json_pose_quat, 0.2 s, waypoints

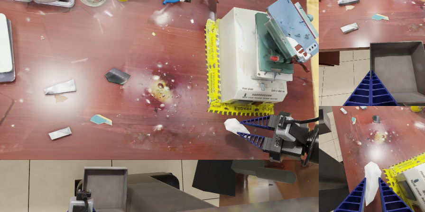R 181 -203 120, 27 65 -71, 92 -38 0, 27. L 41 196 51, 64 -6 -77, -9 -100 0, 2. Camera 154 199 710, 14 -29 -95, -4 -96 28
{"right": {"position": [0.181, -0.203, 0.120], "rotation": [0.211, -0.769, -0.514, -0.317], "gripper": 0.027}, "left": {"position": [0.041, 0.196, 0.051], "rotation": [0.017, 0.940, -0.044, 0.339], "gripper": 0.002}}

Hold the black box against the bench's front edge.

{"right": {"gripper": 0.017}, "left": {"position": [0.043, 0.196, 0.026], "rotation": [0.016, 0.939, -0.042, 0.340], "gripper": 0.000}}
